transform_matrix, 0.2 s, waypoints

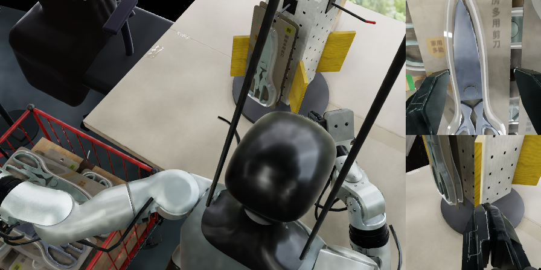R 306 17 165, 70 69 -18, 70 -71 -1, 0. L -150 449 49, 5 19 -98, 100 1 5, 58. Camera -213 -34 870, 44 27 -86, 52 -86 0
right matrix: 0.137 0.705 0.696 0.306 0.122 -0.710 0.694 0.017 0.983 -0.011 -0.183 0.165; gripper: 0.000
left matrix: -0.016 0.999 0.046 -0.150 0.981 0.007 0.192 0.449 0.191 0.049 -0.980 0.049; gripper: 0.058

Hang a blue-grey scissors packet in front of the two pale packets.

right matrix: 0.138 0.704 0.696 0.306 0.122 -0.710 0.694 0.017 0.983 -0.011 -0.184 0.165
left matrix: -0.066 0.998 -0.009 -0.169 0.983 0.066 0.169 0.443 0.169 0.002 -0.986 0.053; gripper: 0.059
